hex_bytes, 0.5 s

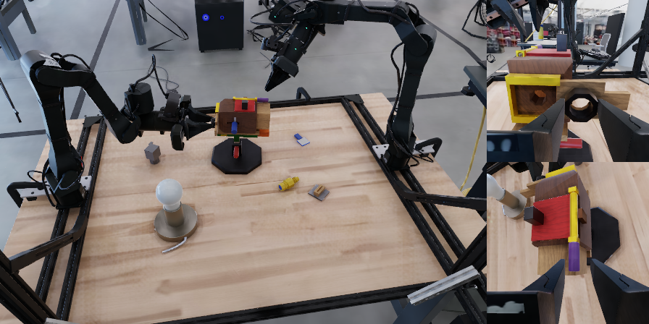R 70 498 833, -55 77 -33, 1 40 92, 22. L -95 562 753, 100 2 -2, -2 -2 -100, 27. Camera 726, 0 69 73, 100 0 0

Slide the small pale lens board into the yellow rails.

800800800800800800B9580C7BD803800800800FFF
